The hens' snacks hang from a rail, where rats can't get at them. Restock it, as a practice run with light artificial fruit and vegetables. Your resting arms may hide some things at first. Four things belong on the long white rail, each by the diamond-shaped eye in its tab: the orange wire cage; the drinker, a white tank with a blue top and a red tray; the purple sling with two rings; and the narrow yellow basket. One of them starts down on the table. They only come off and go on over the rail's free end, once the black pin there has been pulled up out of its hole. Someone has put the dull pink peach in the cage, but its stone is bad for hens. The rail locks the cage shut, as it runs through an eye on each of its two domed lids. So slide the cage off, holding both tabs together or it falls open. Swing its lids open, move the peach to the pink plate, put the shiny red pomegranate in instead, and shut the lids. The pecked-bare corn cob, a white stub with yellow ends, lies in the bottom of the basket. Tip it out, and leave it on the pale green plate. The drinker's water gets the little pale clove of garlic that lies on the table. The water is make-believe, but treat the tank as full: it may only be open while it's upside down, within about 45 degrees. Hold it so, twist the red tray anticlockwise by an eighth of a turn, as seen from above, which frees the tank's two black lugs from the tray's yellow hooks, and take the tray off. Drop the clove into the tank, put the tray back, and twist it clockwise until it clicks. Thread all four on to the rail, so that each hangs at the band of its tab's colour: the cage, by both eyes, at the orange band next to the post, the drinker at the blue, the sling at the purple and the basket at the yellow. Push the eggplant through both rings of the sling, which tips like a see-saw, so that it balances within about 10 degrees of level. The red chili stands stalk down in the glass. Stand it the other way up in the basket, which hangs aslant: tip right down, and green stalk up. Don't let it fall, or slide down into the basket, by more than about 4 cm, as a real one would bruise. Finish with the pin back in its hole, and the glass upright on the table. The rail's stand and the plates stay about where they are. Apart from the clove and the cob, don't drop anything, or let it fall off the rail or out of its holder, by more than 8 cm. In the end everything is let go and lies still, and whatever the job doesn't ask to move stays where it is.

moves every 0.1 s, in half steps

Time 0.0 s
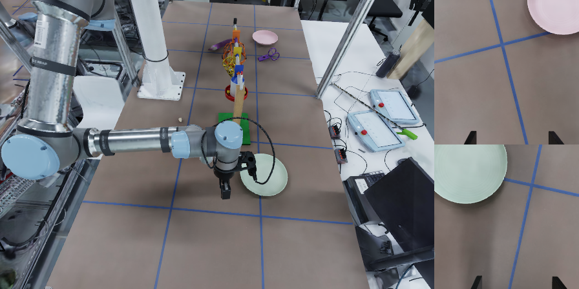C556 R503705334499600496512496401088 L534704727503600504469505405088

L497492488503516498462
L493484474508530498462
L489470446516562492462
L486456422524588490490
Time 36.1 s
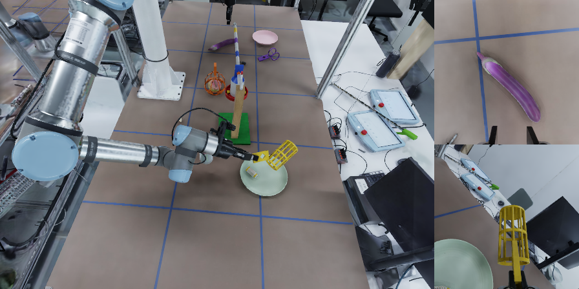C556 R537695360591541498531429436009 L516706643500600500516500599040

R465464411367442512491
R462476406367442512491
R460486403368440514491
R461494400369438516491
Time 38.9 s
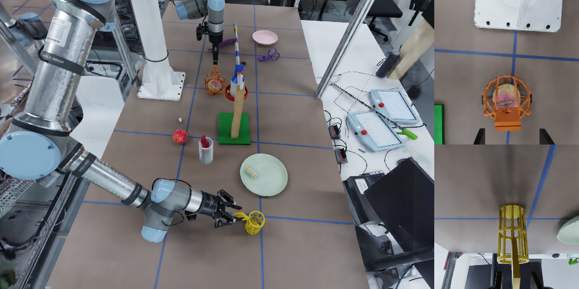C556 R520716312584554494508500600040 L494700523500600500500500600070

L498502492
hold
hold
L501498506
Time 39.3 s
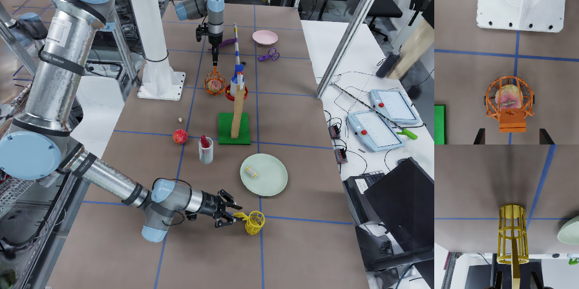C556 R520716312584554494508500600040 L494700522500600500500500600070

L501498506
L501498506
L501500506
L501500506
hold
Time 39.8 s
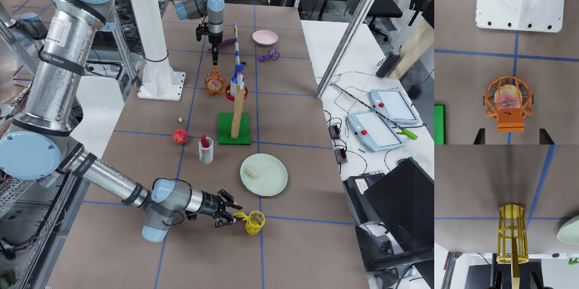C556 R520716312584554494508499600040 L494700523500600500500500600070

hold
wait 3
R479490501 L511522496500496500500
R462478502 L521542492500492500500
R429456506 L522564489500492500500
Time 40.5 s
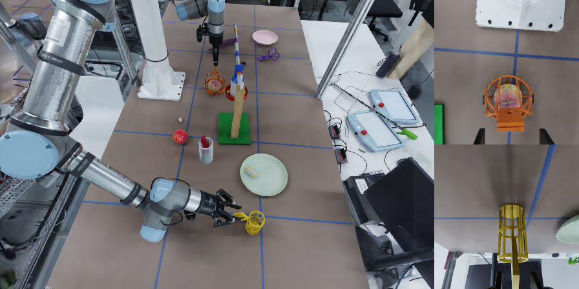C556 R518714312584554494508500600040 L495702522500600500499500600070

R403438509 L517580490
R399418521 L511574484
R401402534 L505562478
R422406538 L501534462
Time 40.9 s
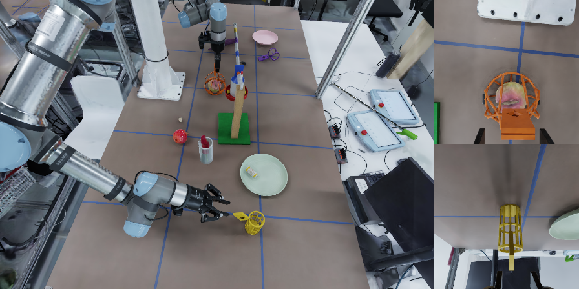C556 R507705314584554494508500600040 L497710521500600500497500600070

R439416539 L501510451
R461440528 L501486436
R476462519 L501470427
R487480510 L500466423
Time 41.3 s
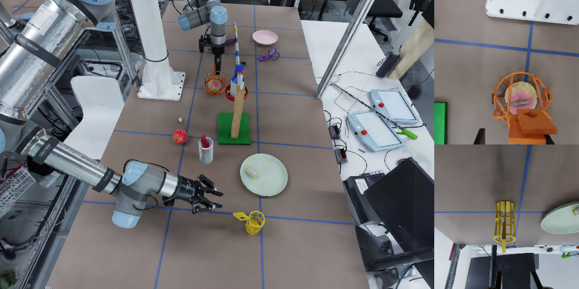C556 R501697318584554494508499600040 L497710514500600500497500600070

R493490504 L500464418
R497496502 L498468415
L497472413
L496478412
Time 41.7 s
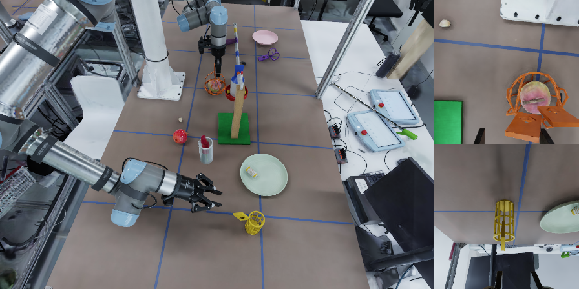C556 R501696318584554494508500600040 L498706506500600500497500600070

L495484410
L495490410
L495494407
L495502407
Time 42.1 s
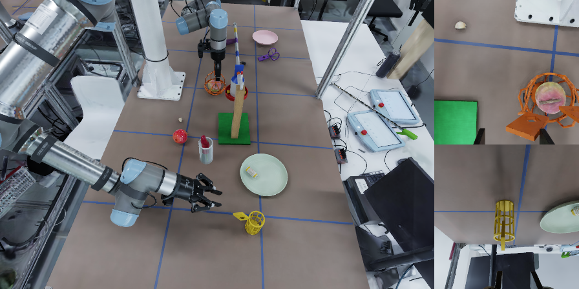C556 R501696318584554494508500600040 L497705494500600500497500600070

L495506407
L496514409
L496518409
L497524413
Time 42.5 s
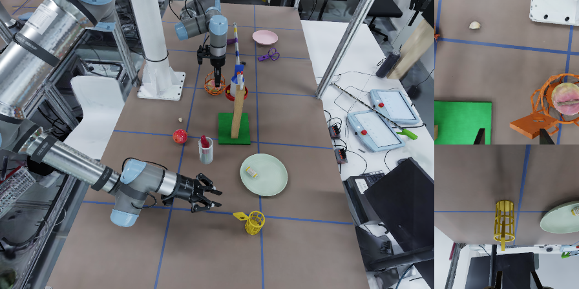C556 R501696318584554494508500600040 L497706483500600500497500600070

L498528415
L498530424
L500532430
L498530438
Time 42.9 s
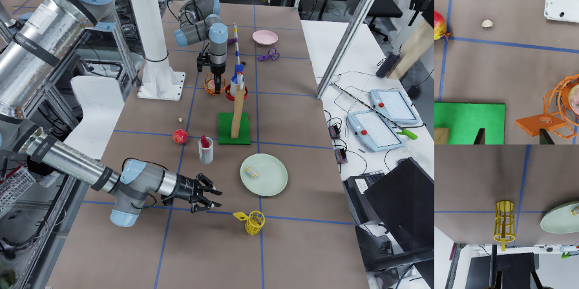C556 R501696318584554493508500600040 L497710474500600500497500600070

L497530445
L497526453
L498524457
L498518469
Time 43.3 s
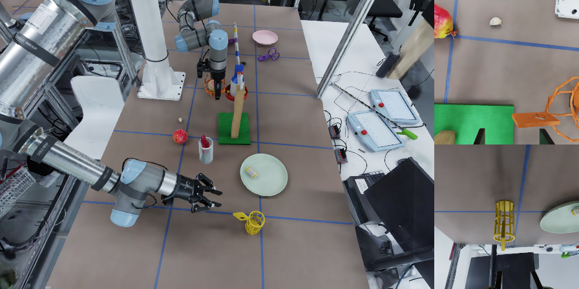C556 R501696318584554494508500600040 L498713469500600500497500600070

L497512479
L496506486
L498502492
L497500495
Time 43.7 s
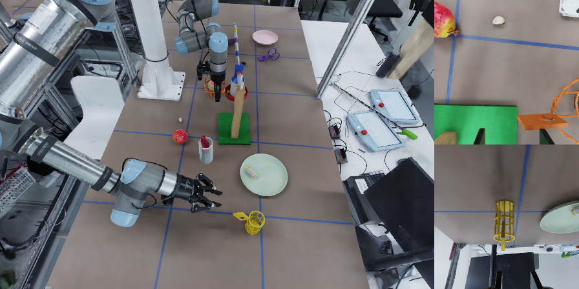C556 R501696318584554494508500600040 L498715467500600500497500600070

L497498495
L497498495
L498498497
hold
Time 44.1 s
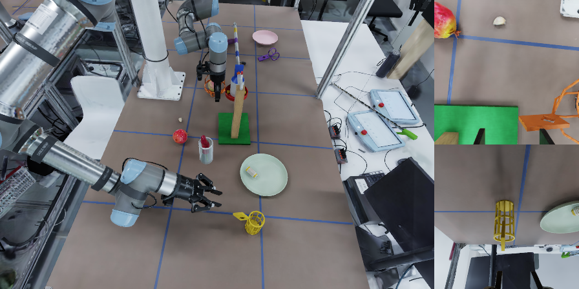C556 R501696318584554494508500600040 L497714466500600500497500600070

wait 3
L497486523
L496470544
L493442581
L492422615
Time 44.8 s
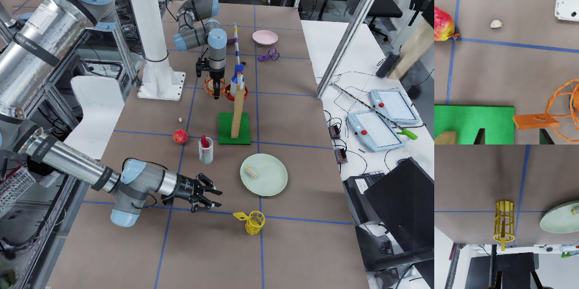C556 R501696318584554494508500600040 L496711470500600500497500600070

L490418642
L488420662
L486444679
L486464690
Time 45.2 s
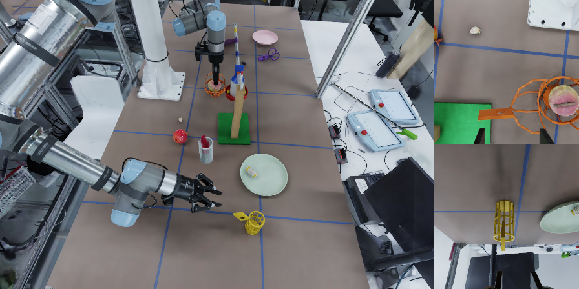C556 R501696318584554494508500600040 L495701488500600500497500600070

L487482695
L486492698
L488520670
L491542641
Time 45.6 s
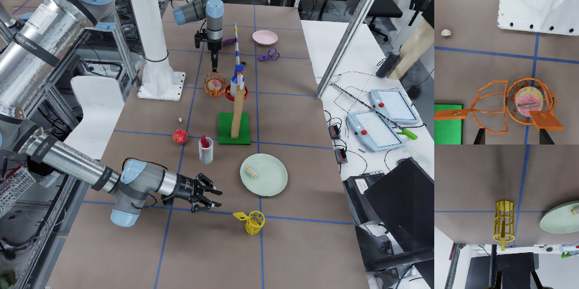C556 R501696318584554494508500600040 L493700510500600500497500600070

L496568605
L498584578
L498576562
L498562555
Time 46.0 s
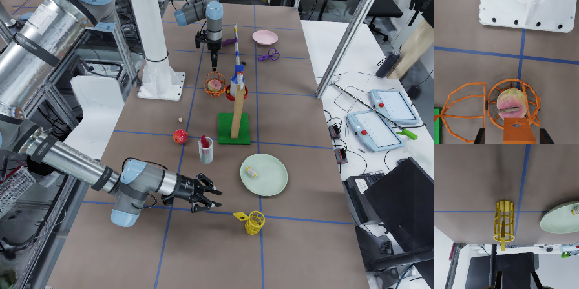C556 R501696318584554494508500600040 L493709521500600500497500600070

L497530558
L499504564
L497484569
L499472575
